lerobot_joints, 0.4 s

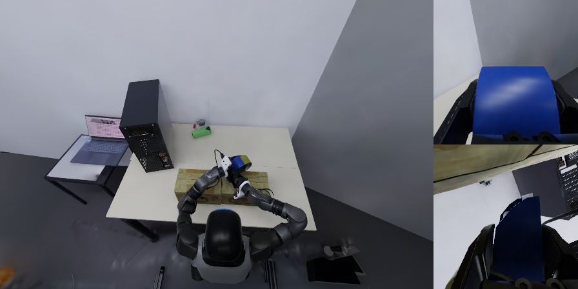R joints -79 -75 75 -32 -65 9 24, 348 -37 233, 78 58 -24, -47 80 37, 45. L joints -69 25 -22 1 -51 36 -12, 374 -82 317, 49 -87 6, -87 -49 -5, 58. Camera -127 14 1055, 64 4 -77, 5 -100 -1
{"right_j1.pos": -78.8, "right_j2.pos": -75.4, "right_j3.pos": 75.2, "right_j4.pos": -31.7, "right_j5.pos": -65.4, "right_j6.pos": 8.6, "right_j7.pos": 24.2, "right_grip.pos": 54, "left_j1.pos": -69.3, "left_j2.pos": 24.7, "left_j3.pos": -22.3, "left_j4.pos": 0.6, "left_j5.pos": -51.3, "left_j6.pos": 35.6, "left_j7.pos": -11.7, "left_grip.pos": 69}

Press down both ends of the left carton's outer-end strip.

{"right_j1.pos": -78.7, "right_j2.pos": -75.7, "right_j3.pos": 75.1, "right_j4.pos": -31.7, "right_j5.pos": -65.5, "right_j6.pos": 8.6, "right_j7.pos": 23.8, "right_grip.pos": 23, "left_j1.pos": -69.3, "left_j2.pos": 24.5, "left_j3.pos": -22.5, "left_j4.pos": 0.6, "left_j5.pos": -51.3, "left_j6.pos": 36.1, "left_j7.pos": -11.5, "left_grip.pos": 90}
